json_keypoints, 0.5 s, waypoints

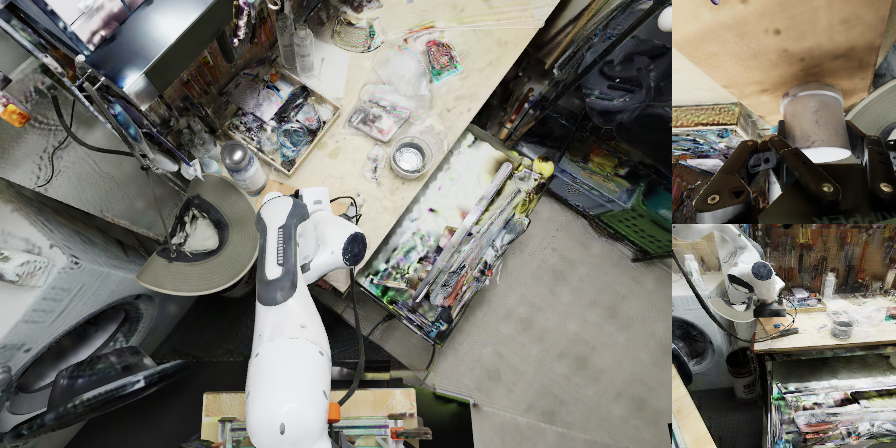R 637 77 61, 45 55 -71, -77 64 1, 62. Camera 369 -73 1013, 23 0 -97, -1 -100 0
{"arm": {"points": [583.6, 11.1, 146.1, 668.4, 50.4, 60.3, 605.7, 103.0, 61.5]}}

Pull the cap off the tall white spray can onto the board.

{"arm": {"points": [585.8, 10.6, 143.4, 656.1, 62.5, 58.6, 624.2, 89.3, 58.7]}}
